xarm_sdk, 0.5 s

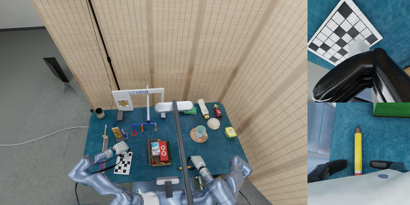R 241 -191 54, -4 57 -82, 100 8 0, 34, tips -7 93 119, -23 119 144, -25 79 89, -39 79 74, -58 82 68. L 345 303 94, -27 -21 -94, 64 -77 -1, 30, tips 3 95 122, 24 120 144, 24 77 86, 39 75 74, 56 75 66. Camera -57 62 1249, 62 -1 -79, -5 -100 -3
right.set_servo_cartesian([240.9, -190.9, 53.5, 179.7, -34.9, 94.6])
right.set_gripper_position(287)
right.move_thumb(-7.0, 93.4, 119.3)
right.move_index(-22.7, 119.4, 144.5)
right.move_middle(-24.7, 79.0, 88.6)
right.move_ring(-39.1, 79.3, 73.8)
right.move_little(-57.5, 82.2, 67.9)
left.set_servo_cartesian([344.9, 303.1, 94.3, -179.3, 20.2, 40.0])
left.set_gripper_position(256)
left.move_thumb(3.4, 95.1, 121.7)
left.move_index(23.8, 120.2, 144.3)
left.move_middle(24.1, 77.3, 86.3)
left.move_ring(39.5, 74.9, 74.3)
left.move_little(56.3, 75.4, 65.8)

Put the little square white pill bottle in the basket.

right.set_servo_cartesian([241.0, -191.0, 53.5, 179.8, -34.9, 94.5])
right.set_gripper_position(264)
right.move_index(-22.7, 119.5, 144.5)
left.set_servo_cartesian([339.9, 236.6, 126.7, -179.8, 20.0, 42.3])
left.set_gripper_position(121)
left.move_thumb(3.4, 95.0, 121.8)
